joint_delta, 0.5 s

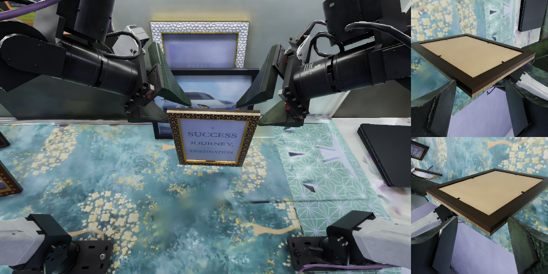R joints 27 62 69 -50 -21 47, 210 -107 275, 44 63 -64, 0 -72 -70, 67. L joints -36 70 72 -43 19 -49, 218 52 274, 38 -68 -63, -9 -70 71, 66. Camera -79 -3 548, 63 -2 -78, -2 -100 1

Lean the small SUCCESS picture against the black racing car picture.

R505604571655489446499 L546550546615504547499
